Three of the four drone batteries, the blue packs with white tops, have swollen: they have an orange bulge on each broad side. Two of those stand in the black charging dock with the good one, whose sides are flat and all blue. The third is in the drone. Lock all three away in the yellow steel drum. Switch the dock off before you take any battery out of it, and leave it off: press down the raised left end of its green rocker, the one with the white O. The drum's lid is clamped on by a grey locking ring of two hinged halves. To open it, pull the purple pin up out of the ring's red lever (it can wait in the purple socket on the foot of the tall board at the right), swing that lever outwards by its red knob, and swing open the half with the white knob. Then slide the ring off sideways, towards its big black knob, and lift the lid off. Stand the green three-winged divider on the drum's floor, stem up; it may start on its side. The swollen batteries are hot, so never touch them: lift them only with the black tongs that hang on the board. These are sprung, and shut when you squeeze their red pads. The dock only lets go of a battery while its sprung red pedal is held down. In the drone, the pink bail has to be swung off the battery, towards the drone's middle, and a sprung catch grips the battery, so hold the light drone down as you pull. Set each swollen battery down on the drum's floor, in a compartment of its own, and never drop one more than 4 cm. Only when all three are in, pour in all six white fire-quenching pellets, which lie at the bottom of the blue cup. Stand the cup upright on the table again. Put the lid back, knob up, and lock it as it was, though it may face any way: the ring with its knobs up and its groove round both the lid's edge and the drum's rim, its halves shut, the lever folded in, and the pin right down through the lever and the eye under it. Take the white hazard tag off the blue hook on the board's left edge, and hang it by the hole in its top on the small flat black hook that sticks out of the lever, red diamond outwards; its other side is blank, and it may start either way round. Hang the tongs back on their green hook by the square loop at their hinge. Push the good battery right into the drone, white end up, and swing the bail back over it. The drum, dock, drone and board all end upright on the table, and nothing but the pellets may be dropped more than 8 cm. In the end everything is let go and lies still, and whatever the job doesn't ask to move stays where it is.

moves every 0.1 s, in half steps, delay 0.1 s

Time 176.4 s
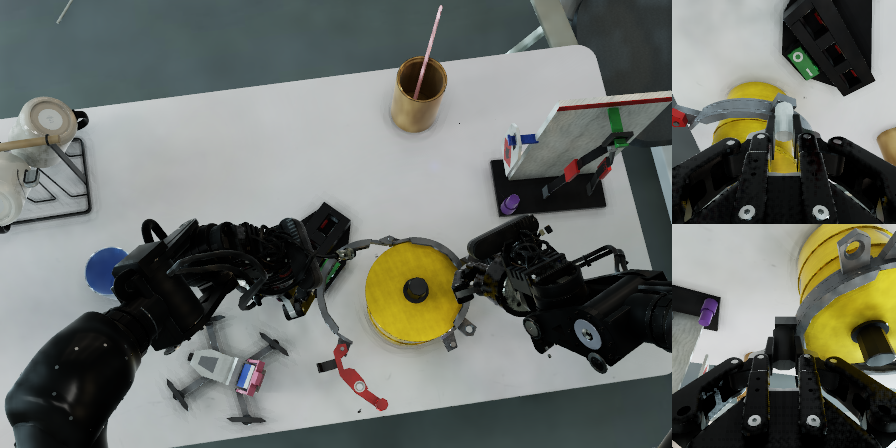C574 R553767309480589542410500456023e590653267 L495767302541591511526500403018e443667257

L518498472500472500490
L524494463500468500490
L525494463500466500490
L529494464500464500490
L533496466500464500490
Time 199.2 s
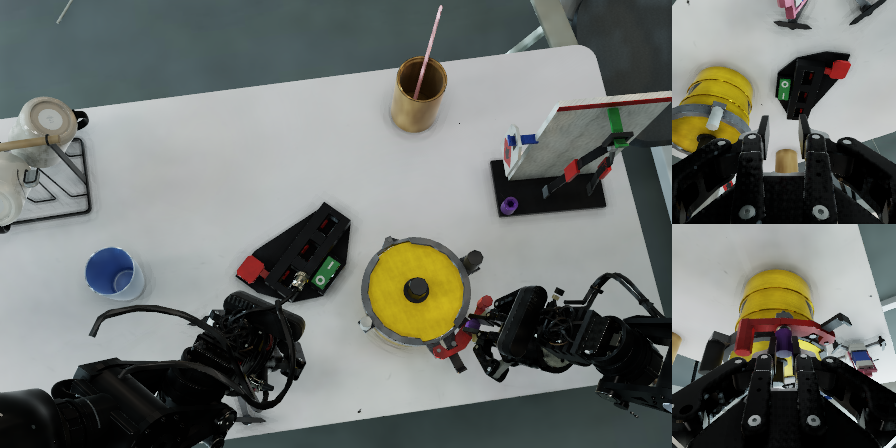C574 R551766285453584526453501412018e613658256 L483750282520591537588500452029e436639243

hold
hold
hold
R502500500500502498514
R502500500500502498513
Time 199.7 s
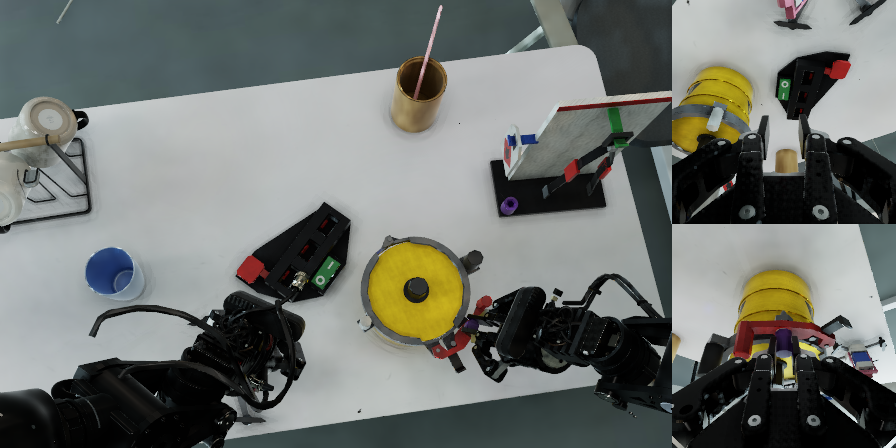C574 R551767285453584526453501412018e612659256 L483750282520591537588500452029e436639243

R502500500500500500510
hold
R502474502
R502448500
R501444508495510505500
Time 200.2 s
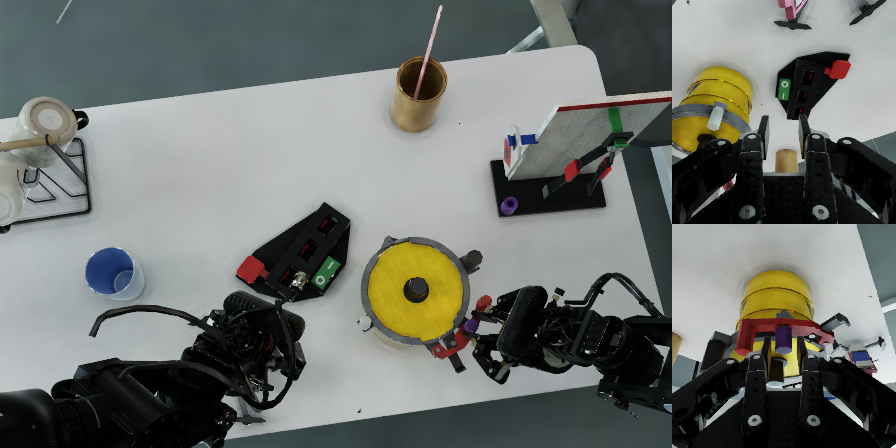C574 R552764285454585526453501412029e613657255 L483750282520591537588500452029e436639243

R504452517488520510500
R505468521484524514500
R507482523482526516500
R509490522480526515500
R511492522480526515500
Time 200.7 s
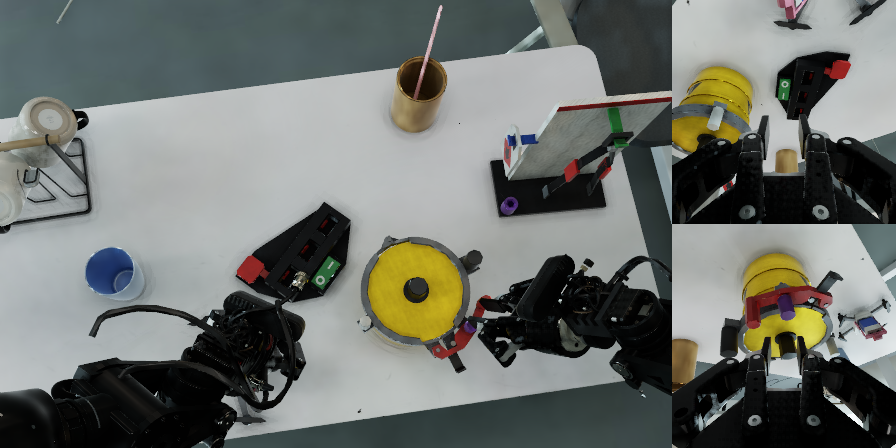C574 R552755288449583522438482424029e617654249 L483750282520591537588500452029e436639243

R511494522480528515500
R509494522480528515500
R509494520482526516500
R509494520482526516500
R509496520480528515500
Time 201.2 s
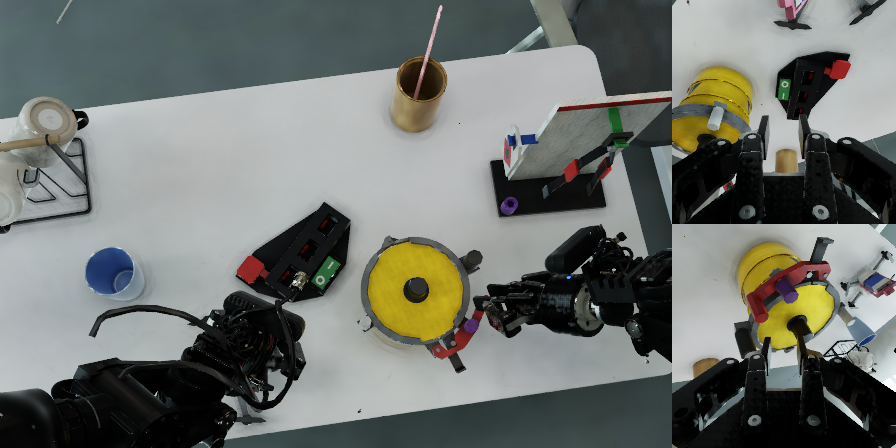C574 R554753293442579521426460446029e618656249 L483750282520591537588500452029e436639243

R509496520481528518500
R510496518481526518500
R512496518481526518500
R509496520481526518500
R509498520481528518500
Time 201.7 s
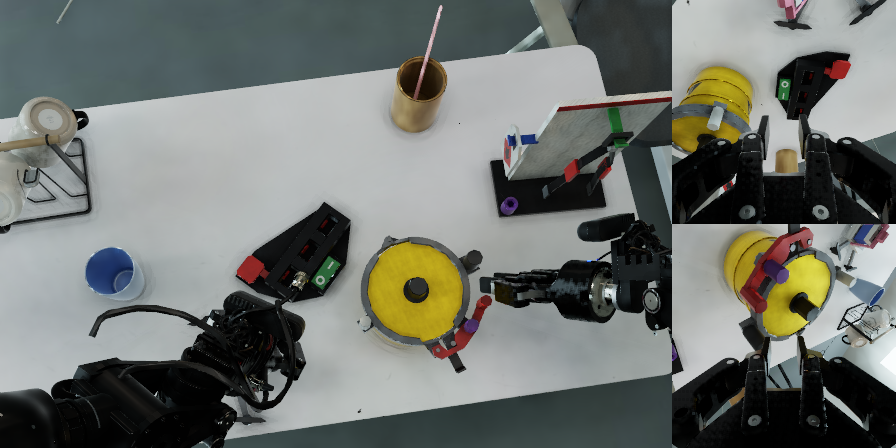C574 R556752298435572523424440475029e619658249 L483750282520591537588500452029e436639243

R509498520483528518500
R510498518483526518500
R510498518483526518500
R509498520483528518500e511520495
R508500517483528520500e511520494
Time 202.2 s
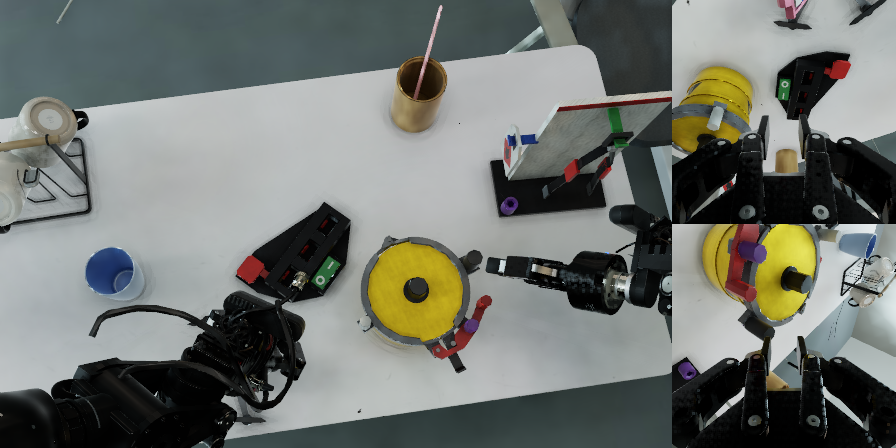C574 R557750304430565529433426504029e619661249 L483750282520591537588500452029e436639243

R514502516481528520500
R509502507488514510500
R505500509493512509500
R502498512490518513500
R505500511490518511500
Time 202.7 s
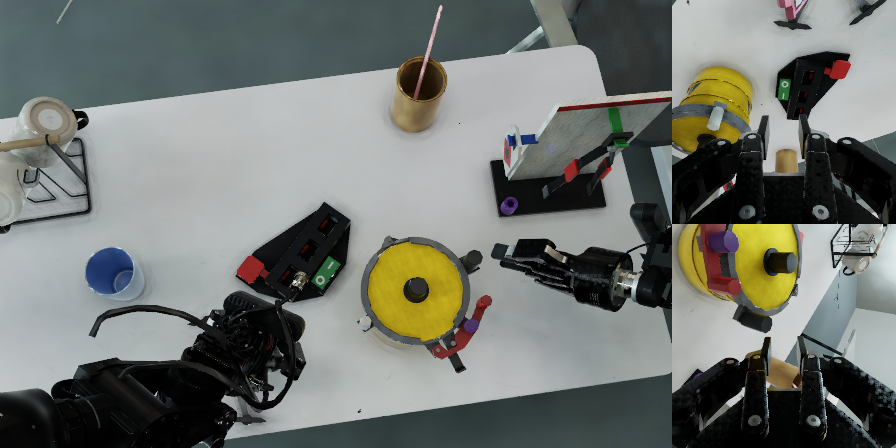C574 R559750307427559535447419525029e621664249 L483750282520591537588500452029e436639243

R505502511490516511500
R505502511490518513500
R505500511490518513500
R503500507493510507500
hold
